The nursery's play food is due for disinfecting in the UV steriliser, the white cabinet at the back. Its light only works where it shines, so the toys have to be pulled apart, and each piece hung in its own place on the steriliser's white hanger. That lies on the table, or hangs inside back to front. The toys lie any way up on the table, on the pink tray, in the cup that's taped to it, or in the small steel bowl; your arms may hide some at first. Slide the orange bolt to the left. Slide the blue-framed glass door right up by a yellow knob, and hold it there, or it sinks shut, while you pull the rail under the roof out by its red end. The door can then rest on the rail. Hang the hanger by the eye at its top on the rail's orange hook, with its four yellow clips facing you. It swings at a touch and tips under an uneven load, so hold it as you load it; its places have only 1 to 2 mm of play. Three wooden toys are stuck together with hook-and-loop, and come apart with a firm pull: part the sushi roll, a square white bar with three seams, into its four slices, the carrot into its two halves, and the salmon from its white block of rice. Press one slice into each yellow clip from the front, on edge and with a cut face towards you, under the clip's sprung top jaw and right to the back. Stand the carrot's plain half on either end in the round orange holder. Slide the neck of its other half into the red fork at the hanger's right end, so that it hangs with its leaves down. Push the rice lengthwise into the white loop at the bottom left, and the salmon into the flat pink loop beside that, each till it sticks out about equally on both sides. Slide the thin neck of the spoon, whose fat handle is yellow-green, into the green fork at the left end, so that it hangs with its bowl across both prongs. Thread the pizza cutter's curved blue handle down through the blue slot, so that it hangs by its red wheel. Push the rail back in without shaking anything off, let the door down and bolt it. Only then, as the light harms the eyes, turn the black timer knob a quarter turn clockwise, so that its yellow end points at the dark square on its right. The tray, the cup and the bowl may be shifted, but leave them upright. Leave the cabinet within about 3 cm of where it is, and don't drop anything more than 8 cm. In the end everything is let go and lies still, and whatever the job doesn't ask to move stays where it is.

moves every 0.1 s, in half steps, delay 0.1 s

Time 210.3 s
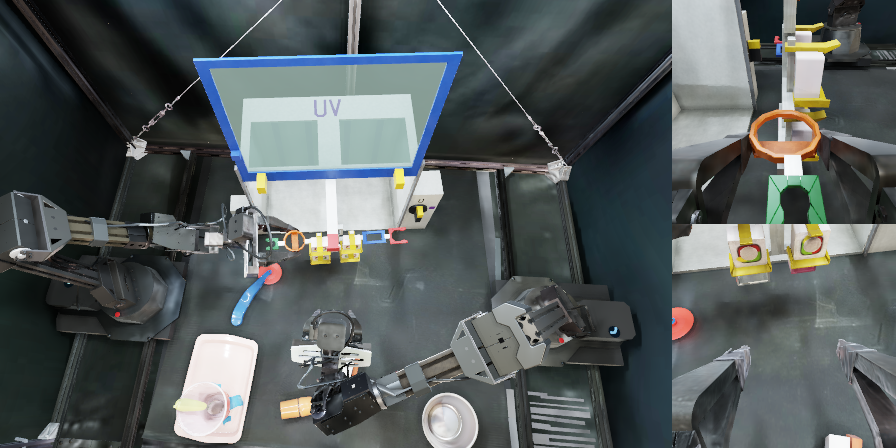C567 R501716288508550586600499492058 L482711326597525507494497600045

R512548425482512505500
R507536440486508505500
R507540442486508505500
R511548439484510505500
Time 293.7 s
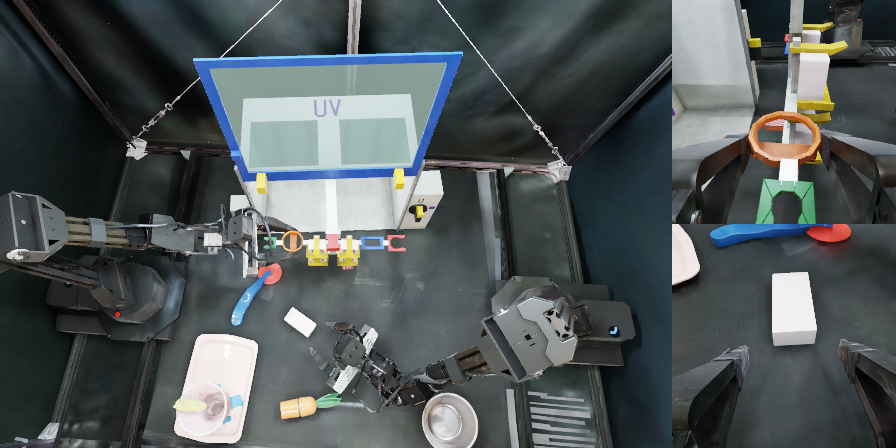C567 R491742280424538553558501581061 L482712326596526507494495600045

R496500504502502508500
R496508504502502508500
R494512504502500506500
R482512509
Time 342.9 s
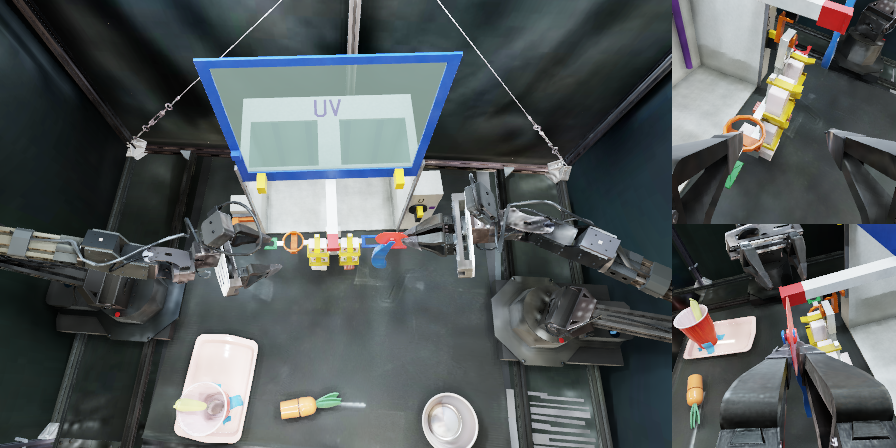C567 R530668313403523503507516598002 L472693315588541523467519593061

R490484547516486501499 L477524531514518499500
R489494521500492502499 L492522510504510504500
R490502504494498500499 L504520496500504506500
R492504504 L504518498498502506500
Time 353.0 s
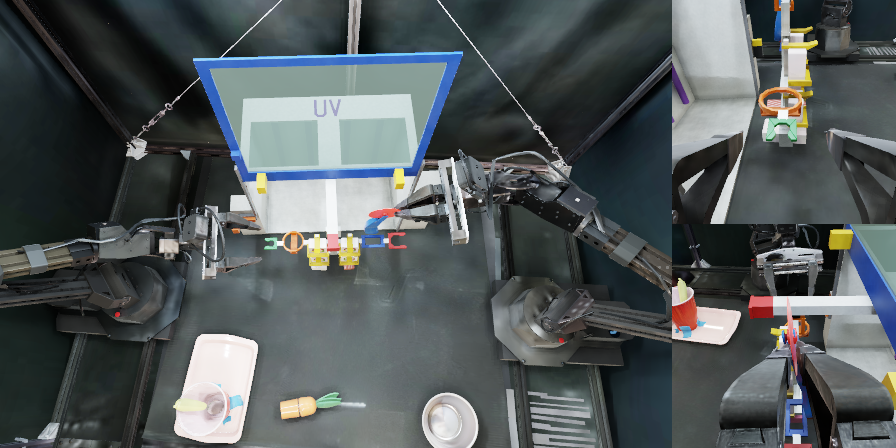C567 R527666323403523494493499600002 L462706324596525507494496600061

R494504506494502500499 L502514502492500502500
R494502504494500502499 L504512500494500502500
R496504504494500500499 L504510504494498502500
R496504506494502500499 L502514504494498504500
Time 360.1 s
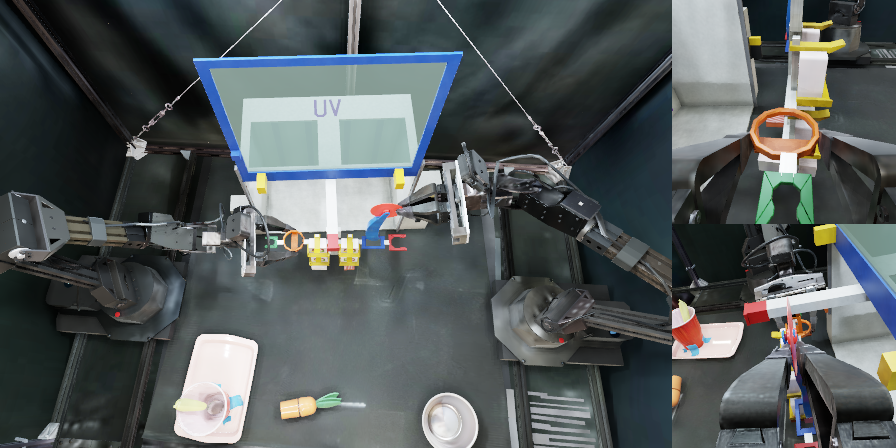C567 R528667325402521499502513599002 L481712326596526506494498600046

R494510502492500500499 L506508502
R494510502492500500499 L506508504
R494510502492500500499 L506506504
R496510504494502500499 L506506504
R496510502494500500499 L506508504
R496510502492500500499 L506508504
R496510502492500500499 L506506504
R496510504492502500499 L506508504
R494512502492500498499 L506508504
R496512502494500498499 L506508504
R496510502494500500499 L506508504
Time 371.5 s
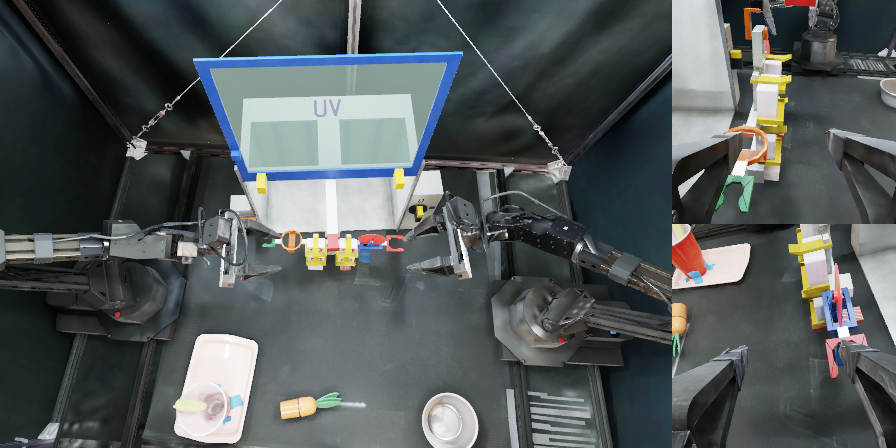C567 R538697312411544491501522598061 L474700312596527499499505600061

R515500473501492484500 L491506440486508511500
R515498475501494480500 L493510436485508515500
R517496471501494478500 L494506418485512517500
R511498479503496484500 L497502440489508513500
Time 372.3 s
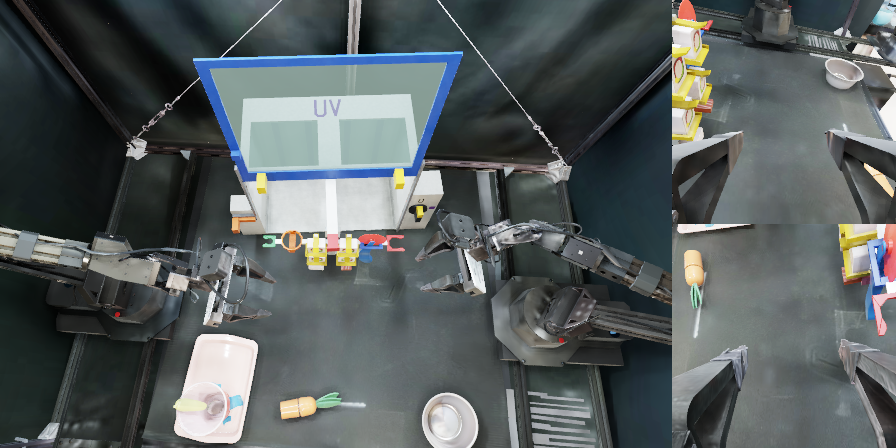C567 R543697302425564486501523597061 L471702289589542484508521597061

R509502480511498475500 L504530420491506530500
R507502484513500477500 L504532426495504530500
R505500480515502479500 L504536426499502530500
R505498478519502481500 L507542428506500532500
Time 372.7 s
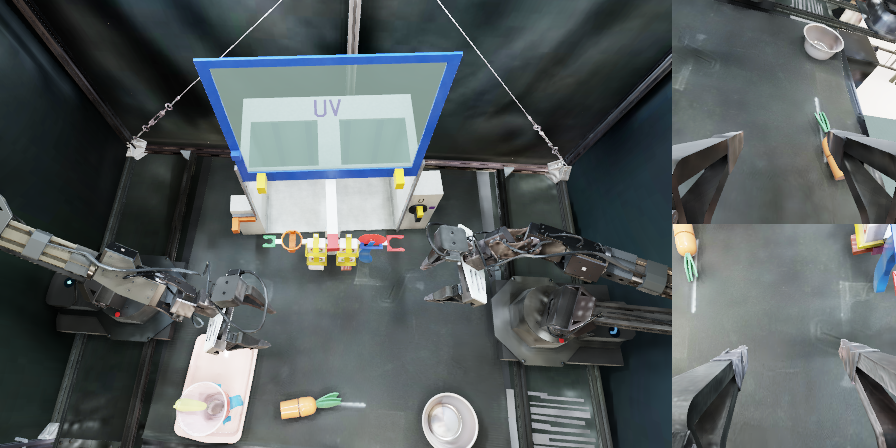C567 R545699298436576489505518598061 L471707275580557479506528596061

R505498478521500483500 L507540432505502530500
R503494482519500489500 L507546436509500530500
R501492486518500495500 L507550436509496530500
R501492488516500499500 L507552434509494528500
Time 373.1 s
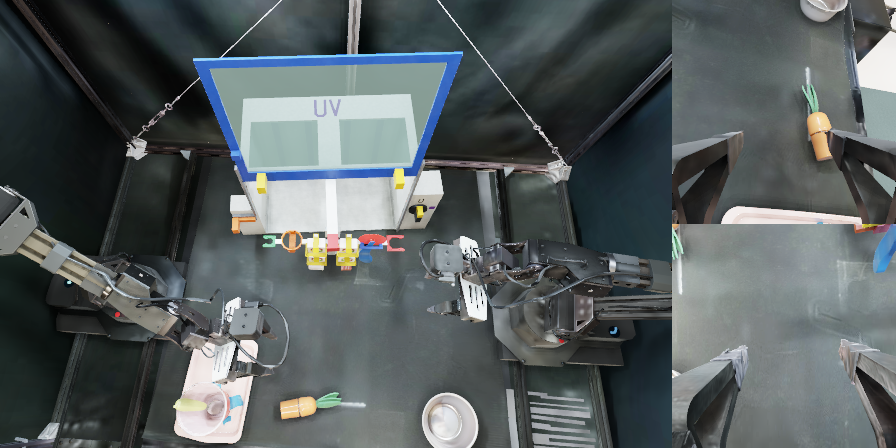C567 R547699293443582498507508599061 L471715264568571482500525597061

R500492494512500501500 L505556436511494525500
R496494500508500502500 L505558440513492525500
R496496504 L505560440515492525500
R494496504 L506540460511494517500
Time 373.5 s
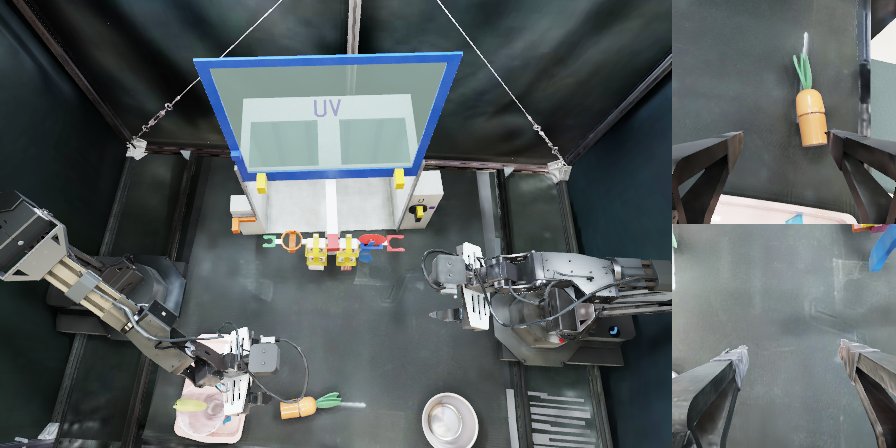C567 R547698292443582502507503600061 L472724253557582490493517598061

R494496504 L504538464511494514500
R494494504 L506540466511492512500
R494496504 L504544464513492513500
R494496504 L502536468511494512500
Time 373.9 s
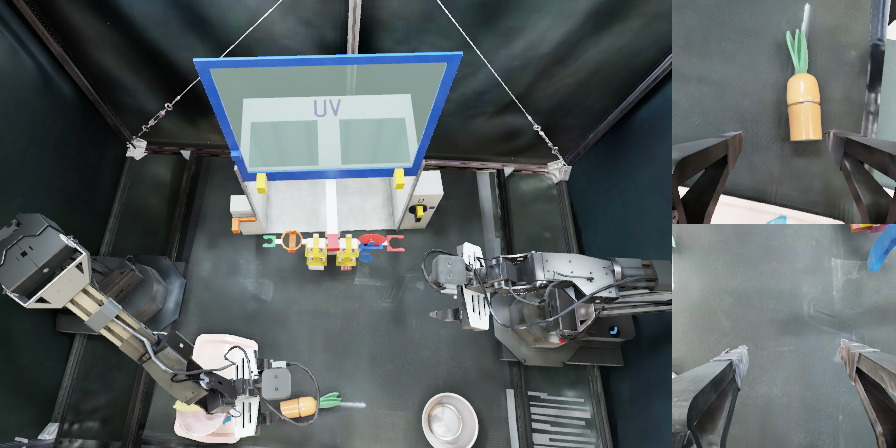C567 R547698292443582502507503600061 L472732247550587497488510599061

R494496504 L503530474508494510500
R494496504 L503520484504494506500
R494496504 L503516486504496504500
R494496504 L503512488
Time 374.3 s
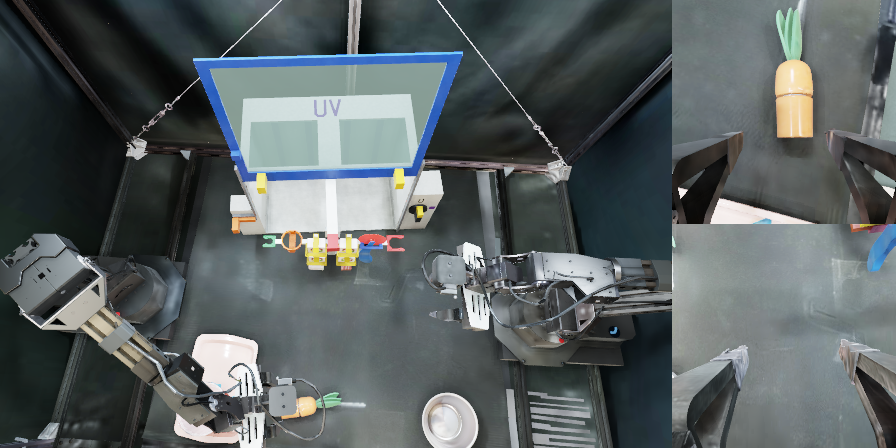C567 R547698292443582502507503600061 L472736243546589501485506599061

R494496504 L503512486504498502500
R494496504 L503512486504496504500
R494496504 L503512488504496504500
R494496504 L504510490
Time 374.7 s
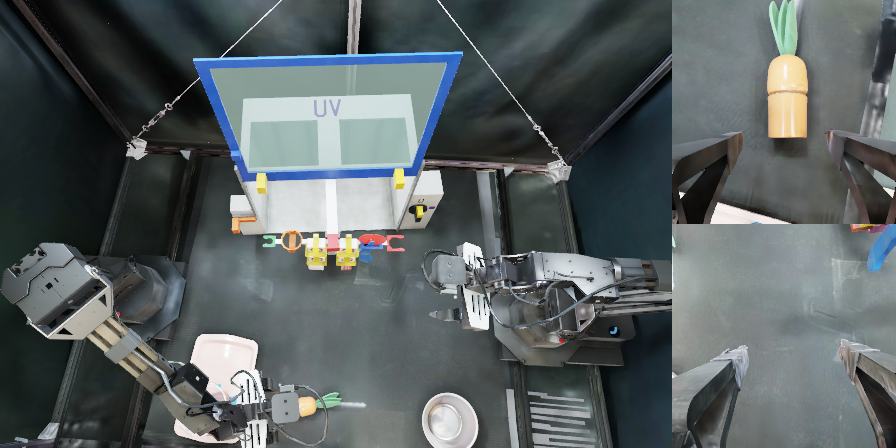C567 R547698292443582502507503600061 L473739241544590504484503599061

R494496504 L502506492
R494496504 L502502494
R494496504 L502498496
R494496504
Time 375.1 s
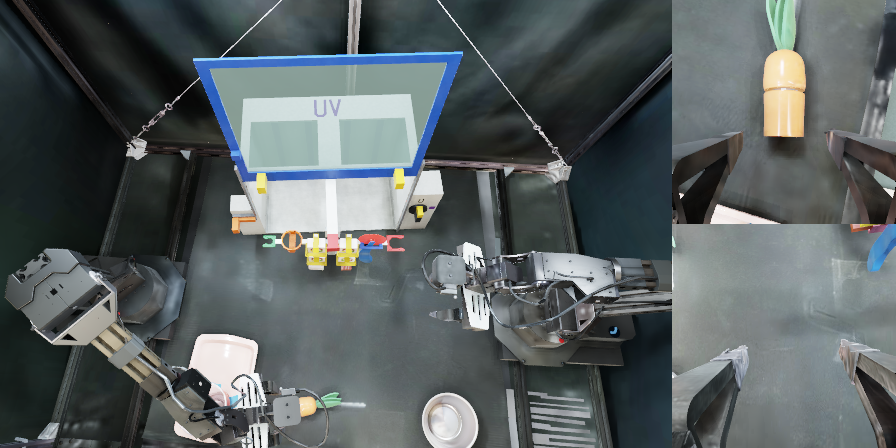C567 R547698292443582502507503600061 L473740240543590505483503598061

R494496504 L504498498
R494496504 L504498498
R494496504
R494496504 L504498500
R494496504 L504496500
R494496504
R494496504
R494496504
R494496504
R494496504
R494496504
R494496504
R494496504
R494496504
R494496504
R494496504
R494496504
R494496504
R494496504
R494496504
R494496504
R494496504
R494496504 L502506500502500500500
R494496504 L504514502
R494496502 L508522504504500500500
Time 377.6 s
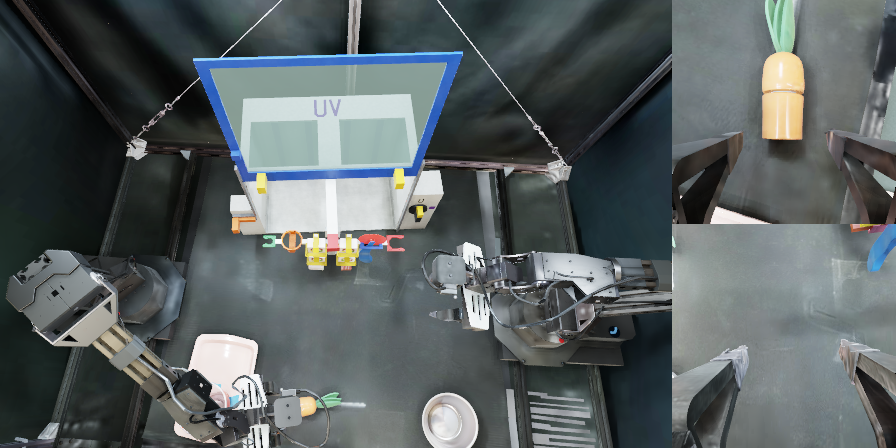C567 R547698292443582502507503600061 L473741240543590506482502598061

R494496504 L510522502
R494496504 L510520502502502500500
R494496504 L508518502
R494496504 L510514504502502500500
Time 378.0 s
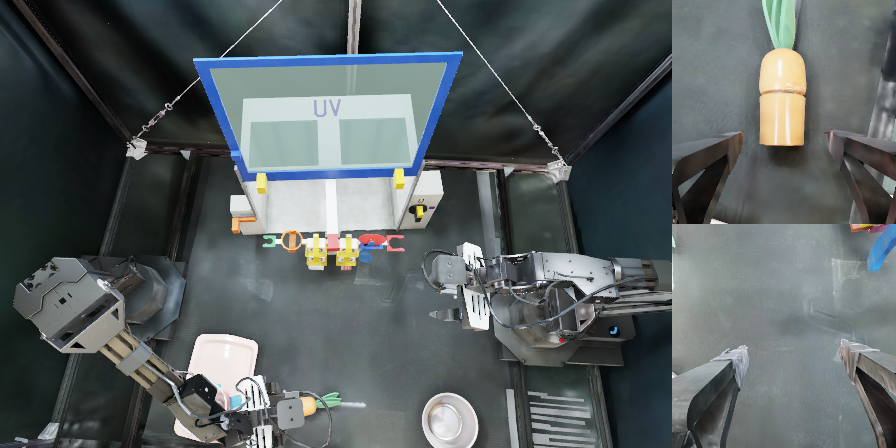C567 R547698292443582502507503600061 L474744240543590507483501599061

R494496504 L510514506
R494496504 L510514508
R494496504 L510512506502500498500
R494496504 L508508506
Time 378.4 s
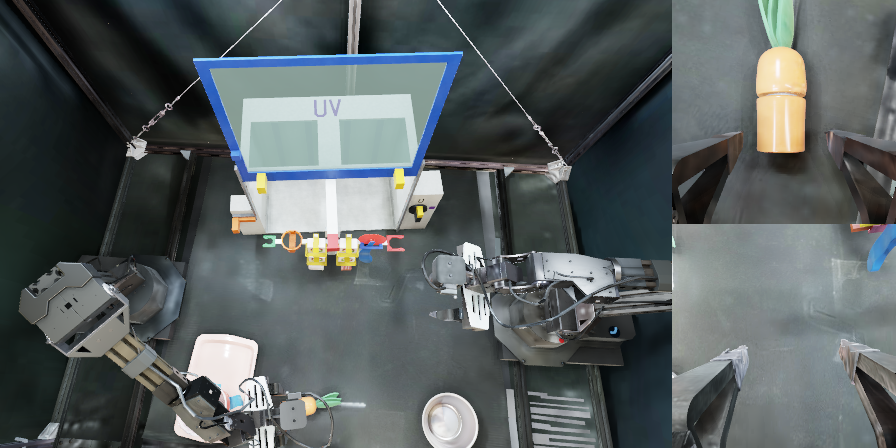C567 R547698292443582502507503600061 L475747240543590507484500599061

R494496502 L506502504
R494496504 L504500504
R494496504 L504500504
R494496504 L504500504
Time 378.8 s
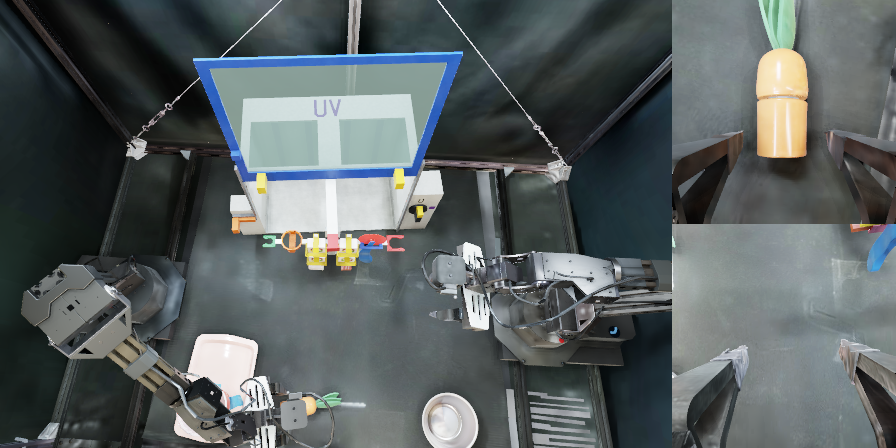C567 R547698292444582502507503600061 L475747240544590508484499599061

R494496504 L502500502
R494496504 L502500502
R494496504 L504500504
R494496504 L502502504
R494496502 L502500504
R494496504 L502500504
R494494504 L502500504
R494496502 L502500504
R494496504 L502500504
R494496504 L502500504
R494496502 L502500504
R494496504 L502500504
R496498504 L502500504
R496496504 L502500504
R494494504 L502500504
R494496504 L502500504
R494496504
R494498504
R494494504
R494494502
R482494499498498508500 L498500502500500502460
R472492495499496514500 L498500502500500502460
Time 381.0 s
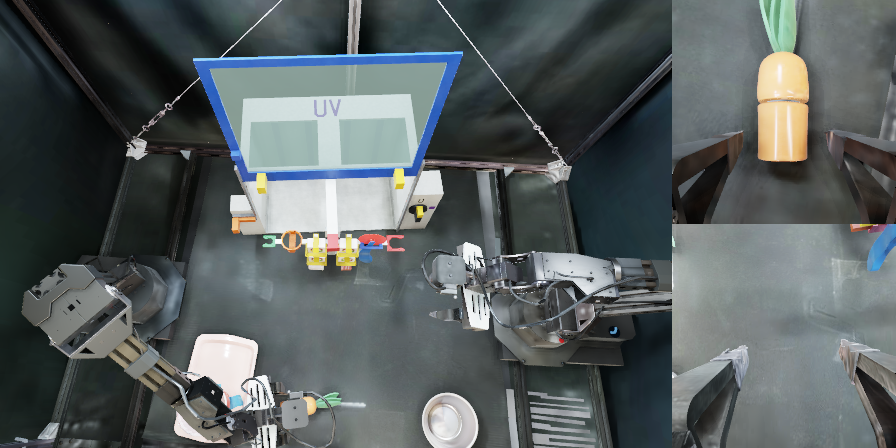C567 R547698291443582501507503600061 L476747241544590508484500599049

R451492486497492526500 L500500502500500500460
R439496479496488534500 L500498500502500500466
R433500471496486540500 L502498500502500500466
R432502469498488542500 L500500500500500500466
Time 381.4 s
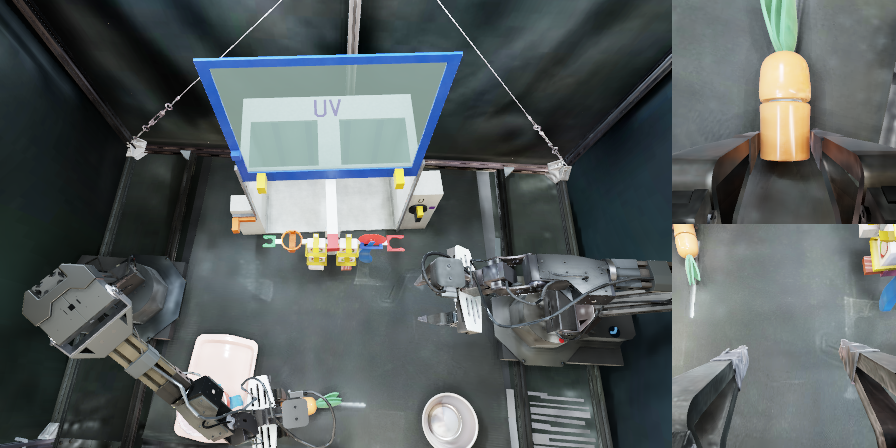C567 R537695287428569495499506600061 L476747241543590508483499599035

R430504467502492544500
R432508467504494542500
R432510465510498540500 L500490500
R433516471514504537500 L500480500
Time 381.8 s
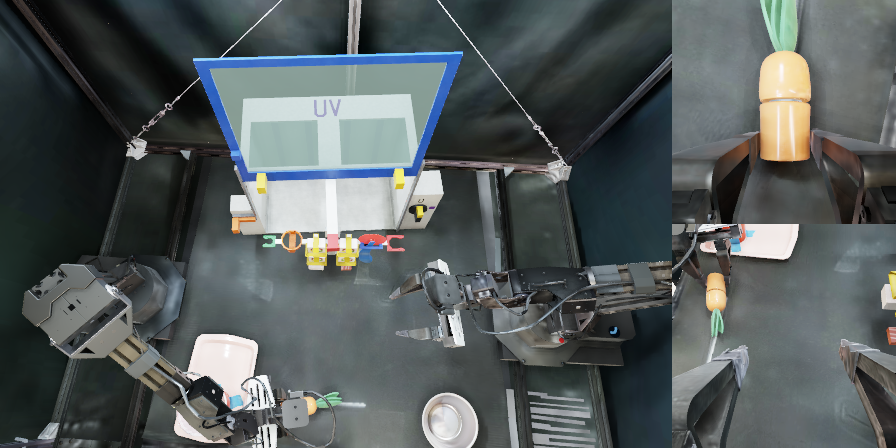C567 R525695280413548491491502600061 L476747241543590508483500599035

R435518475522510533500 L493456512498498500490
R437520477527512529500 L487432521494496500490
R449522484525516521500 L476428539488490501490
R456516492525518517500 L465438556486486503490
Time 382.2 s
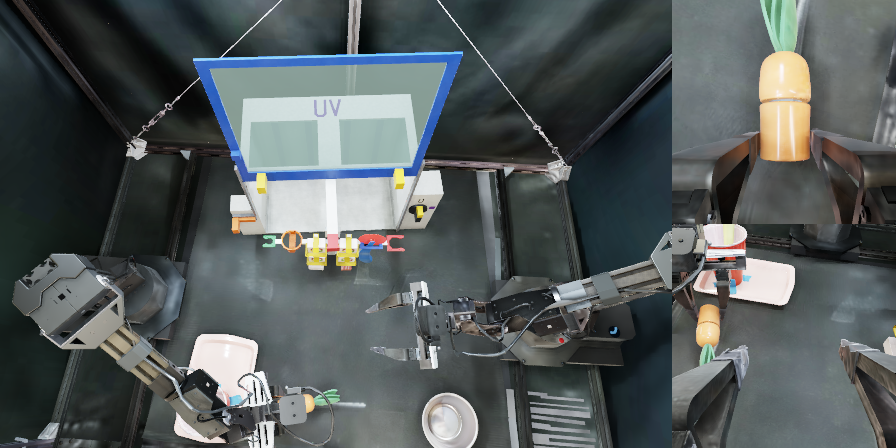C567 R515698275406533500496487599061 L474739244543590506481502598035

R460506494525518515500 L459448562484486503490
R472502497516512509500 L470466541488492501490
R474502499516512509500 L470466541486490503490
R472502501520516509500 L464464546482488505490
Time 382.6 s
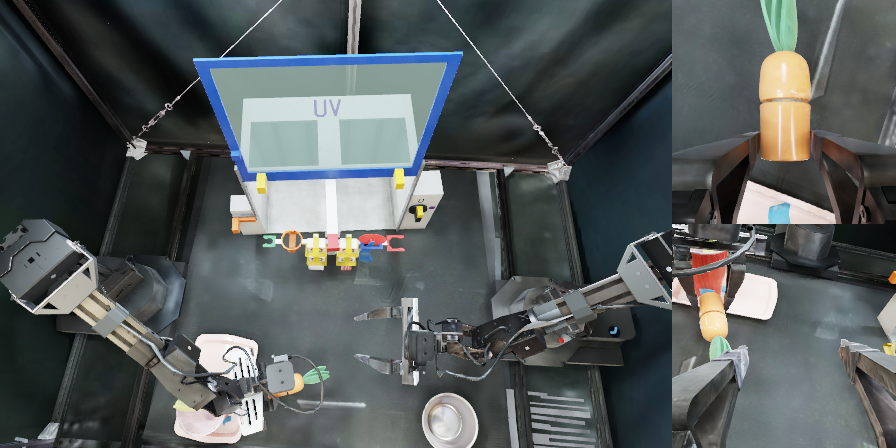C567 R509700273404527511505476597061 L468732252541591502474510596035

R468504496525518511500 L461454556480482503490
R466504494527520511500 L461452558476478505490
R466506496531524511500 L461450556472476505490
R474502499524520509500 L470462541478482505490
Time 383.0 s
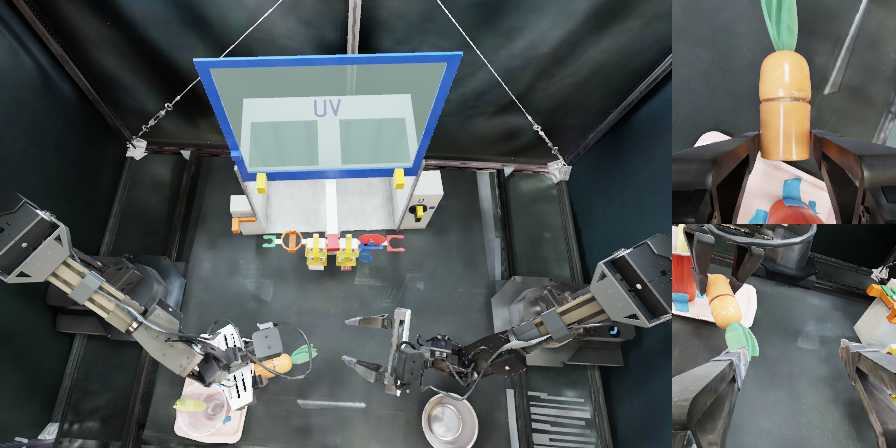C567 R503702272405519525516461591061 L462723262540592494462523589035

R474502497524522509500 L474464537476480507490
R468502500528526509500 L474462533472478507490
R466504498531532511500 L479458531466472508490
R466504498531534511500 L487458525466470508490
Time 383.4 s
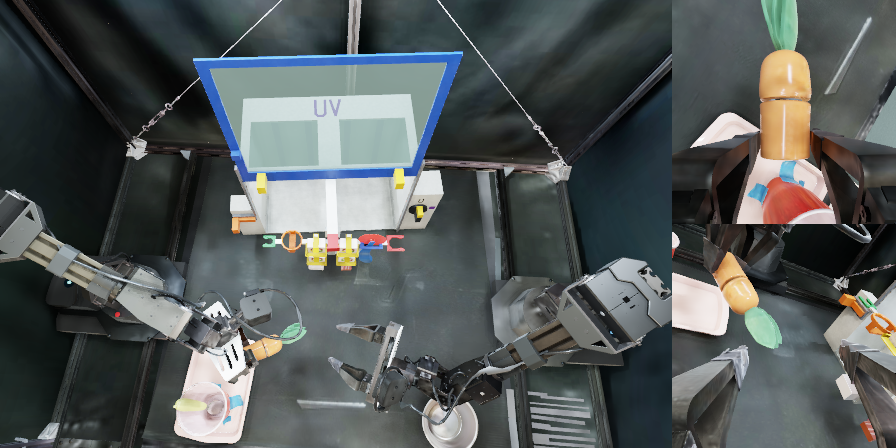C567 R498704271409510541530448580061 L459715268539591484449536578035

R468504498529538511500 L495464514466472508490
R470504499527540511500 L500468508466472508490
R472502499523540513500 L510472502464474508490
R472500499521540513500 L518472497464472506490
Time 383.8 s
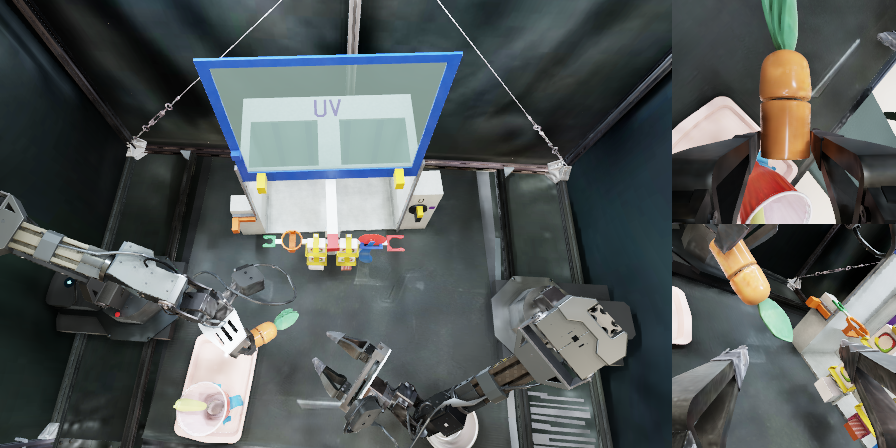C567 R492707270421498561549438562061 L459709271539588473434547559035

R474500501515542515500 L526474493464472506490
R476500501513544515500 L531474488464472504490
R482496501509538514500 L537480488462472504490
R488492501505530512500 L541486488462472506490
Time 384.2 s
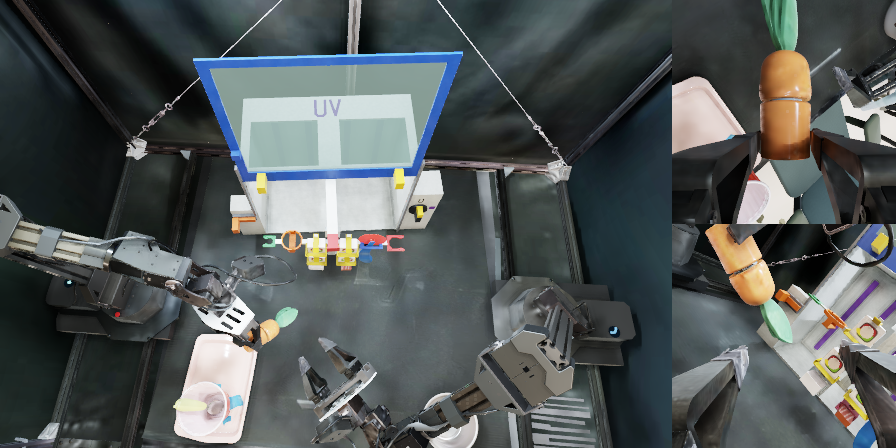C567 R487710269438488578565437543061 L463705270542582462424555535035

R494488502502518510500 L545490488464472506490
R498486506500508506500 L547496488464472506490
R500484506502504504500 L550500492466472504490
R500482506 L546502494468476504490
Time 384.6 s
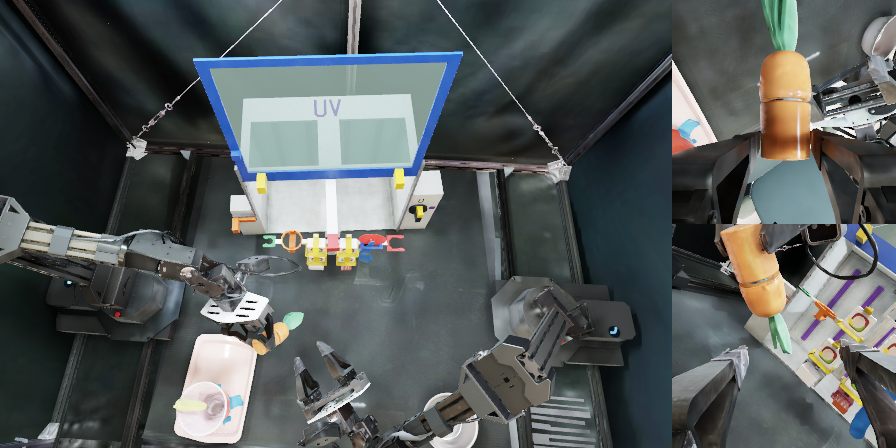C567 R487711269444486581570439538061 L470703269547575453419557510035

R498480506 L536504496476480503490
R498482508 L528508497480484503490
R500482508 L522510497482488503490
R500482506 L518514499484490505490
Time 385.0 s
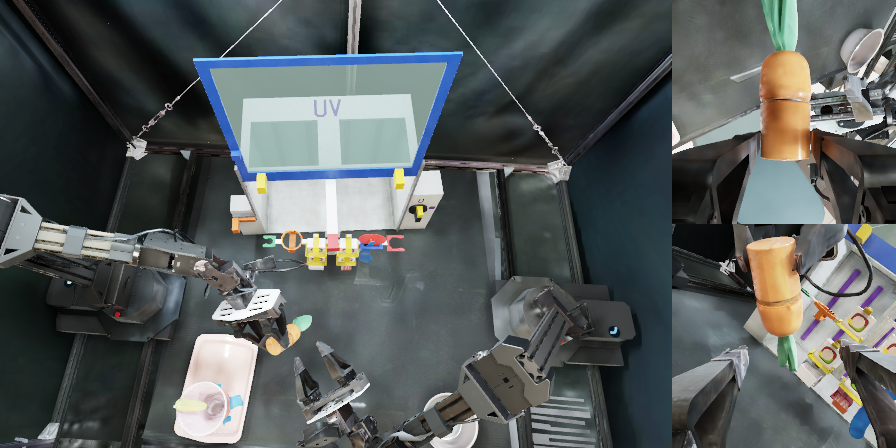C567 R487711269444486582570439538061 L476703268552569449418557494035

R500482508 L518514501486490505490
R500482508 L516512501488490505490
R500482508 L514512501488492505490
R500482508 L512512499490492502490
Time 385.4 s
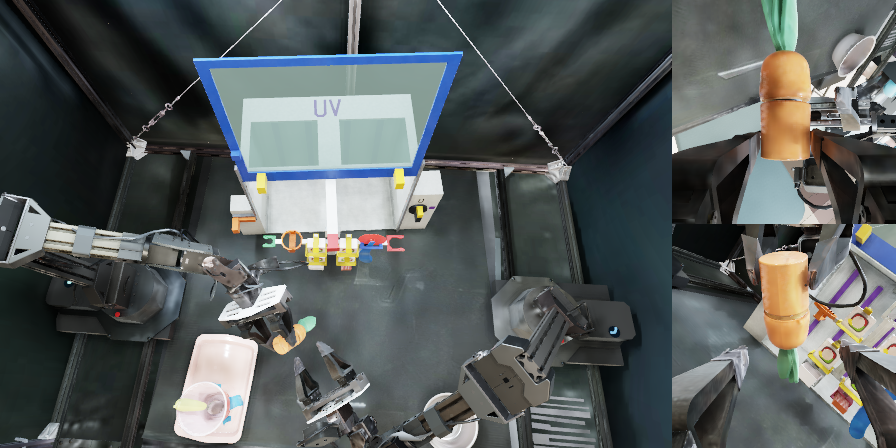C567 R487711269444486582570439538061 L479703269554566447418555485035

R500482508 L508512500492496502490
R500482508 L502512498
R500482506 L500510498
R500486506 L498510498
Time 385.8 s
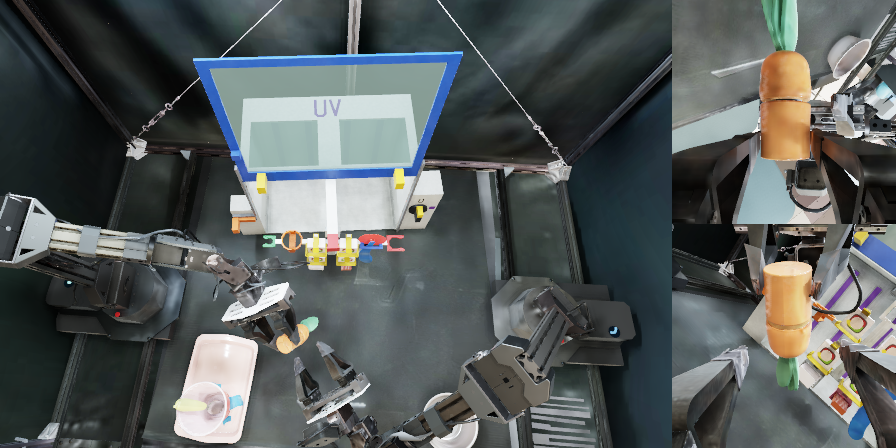C567 R487710269444485582570439537061 L480704269555564447418555482035

R500488504 L498510496
R500490504 L498508496
R500490502 L498508496
R500492500 L498508496
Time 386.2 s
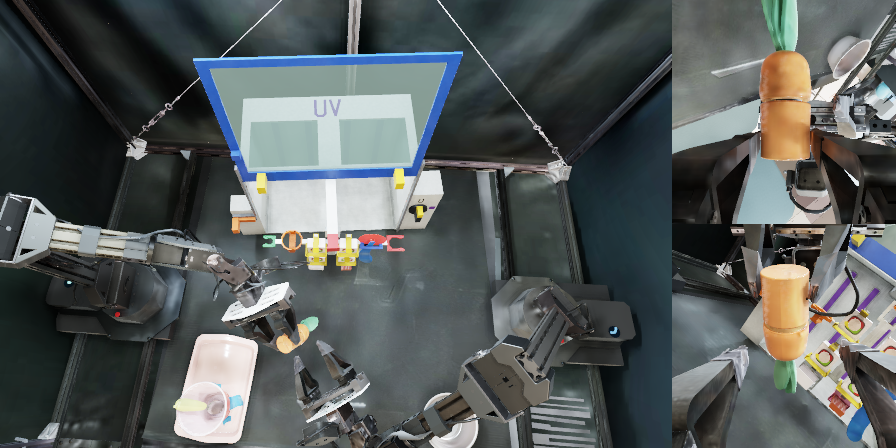C567 R487710269444485582570439536061 L480704269555564446418555482035

R500492500 L498508496
R500492500 L498508496
R500492500 L498508498
R500492500 L498506498
R500492500
R500492500
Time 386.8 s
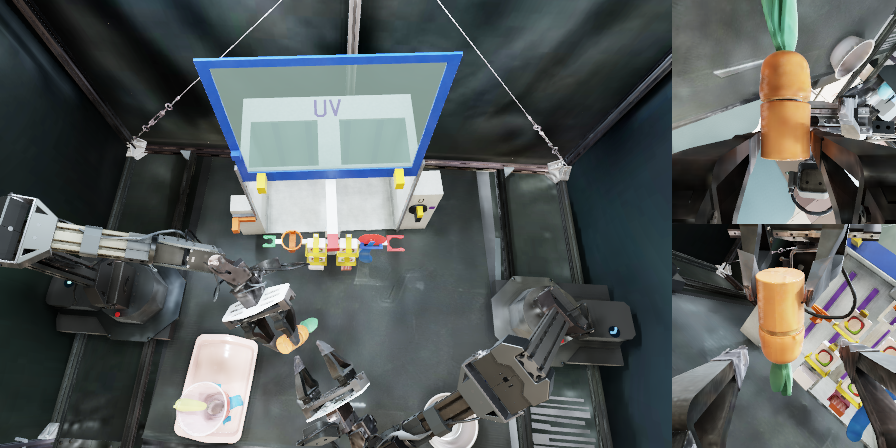C567 R487710269444485582570439536061 L480705269554564446418554482035

R500492500
R500492500
R500492500
R500492502
R500492500
R500492500
R500494500
R500494500
R500494500
R500494500
R500494500
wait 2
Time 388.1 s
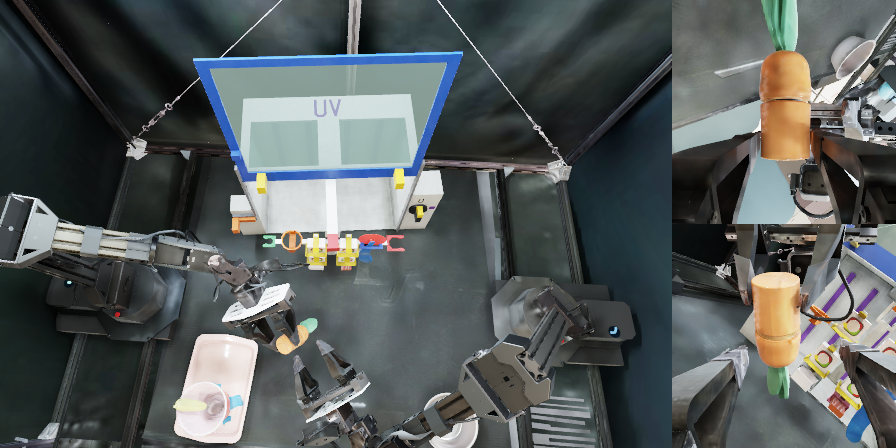C567 R487708269445485582571440537061 L480705269554564446418554482035

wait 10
R500504500498496500500
R498506502496494500500
R496510502494490498500
R496516504492486496500
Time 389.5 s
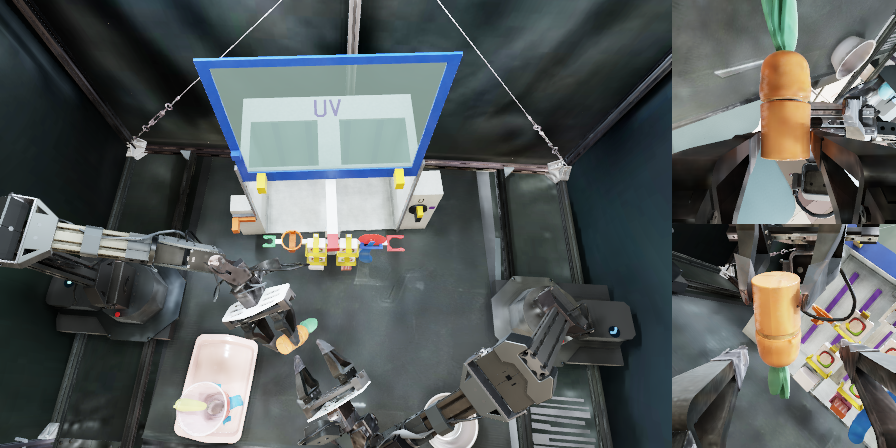C567 R487709270442486580569440540061 L480705269554564446418554482035

R494518508492486494500
R494518508492484496500
R487514517494488496500
R481506523496494498500
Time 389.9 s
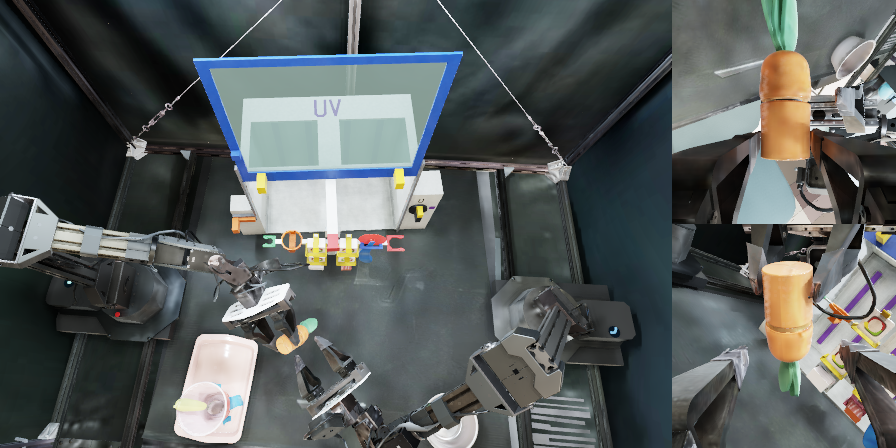C567 R485712271435492575564440548062 L480705269554564446418554482035

R481504521
R485502517
R487500513
R486502509
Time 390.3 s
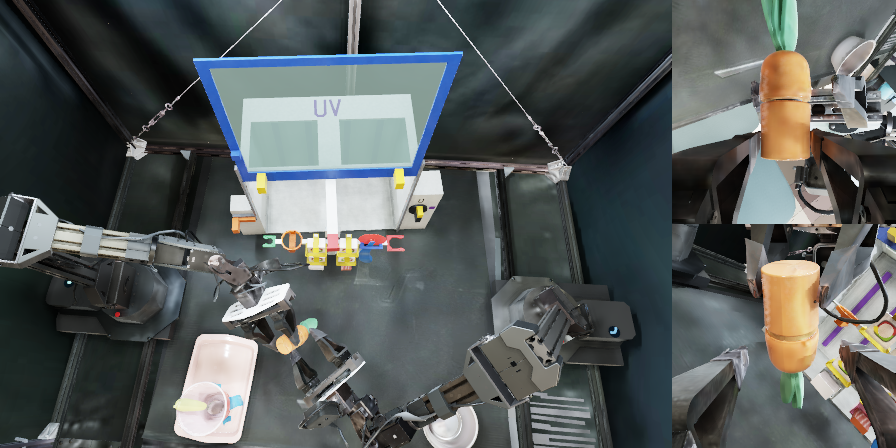C567 R483712275434492575563439549062 L480705269554564446418554482035

R485500511
R485500511
R486502507
R488502505
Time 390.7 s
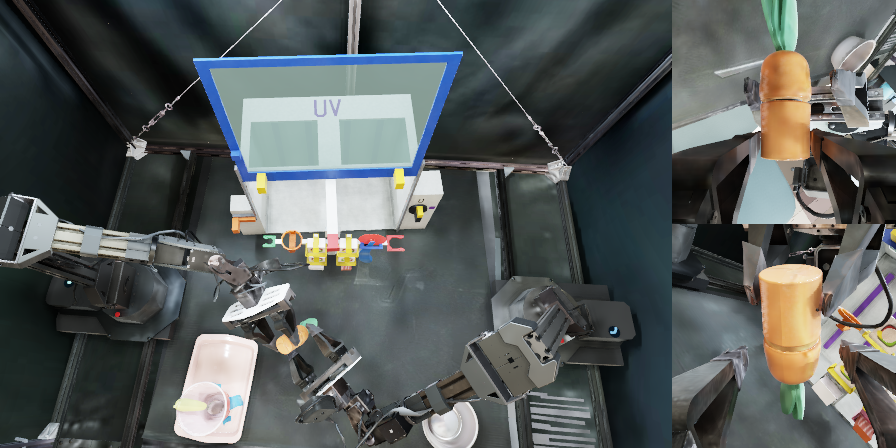C567 R481712277434492575563440549062 L480705269554564446418554482035

R490504500
R494504500
R494502496
R496506496
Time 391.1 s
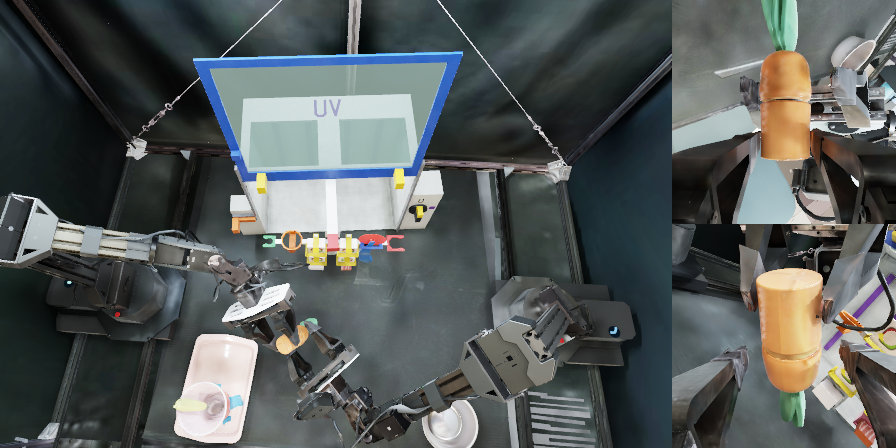C567 R480711278434492575563440549062 L480705269554564446418554482035

R496504496
R496504496
R496504496
R496506498
R496506496
R496506494
R496504496
R496504496
R496506498
R496504496
R496504496
R496506498
R496504496
R496504496
R496504496
R496504496
R496506496
R496506498
R498506496
R498508496
R498506498
R498506496498498500460
R498508496498498498460
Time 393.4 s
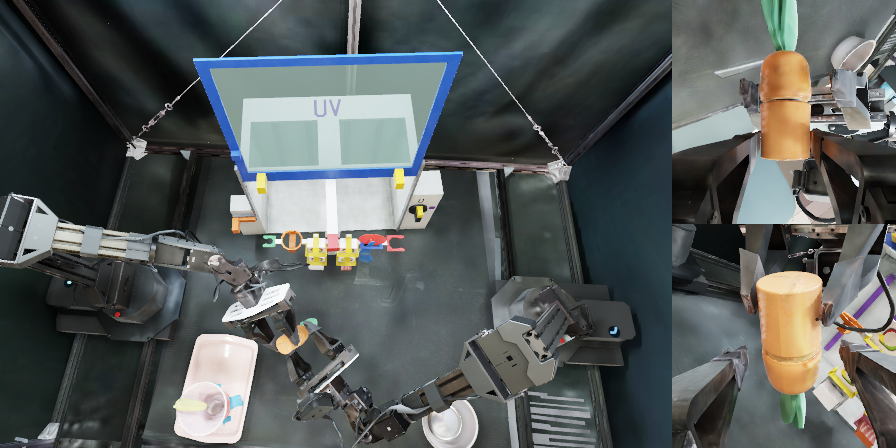C567 R480711278434493575563440549049 L480705269554564446418554482035

R498510496498498498460
R500508498498500498464
R500510498498500498464
R500508500498500498464
